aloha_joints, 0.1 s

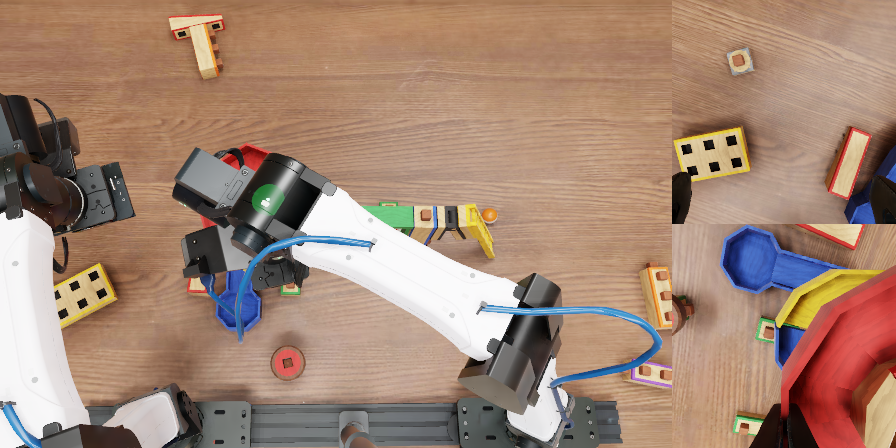R joints 60 118 118 -84 1 -45, 212 113 207, 8 10 -99, 96 25 10, 3. L joints 19 78 74 -68 1 2, 274 345 221, 29 9 -95, 30 -95 1, 85. Camera 26 42 910, 31 -2 -95, -1 -100 2
[0.340, 1.359, 1.291, -1.188, 0.013, 0.032, 0.91, 1.052, 2.054, 2.067, -1.464, 0.011, -0.777, 0.03]

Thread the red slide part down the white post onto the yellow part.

[0.340, 1.359, 1.291, -1.188, 0.013, 0.032, 0.91, 1.048, 2.063, 2.063, -1.464, 0.004, -0.771, 0.00]
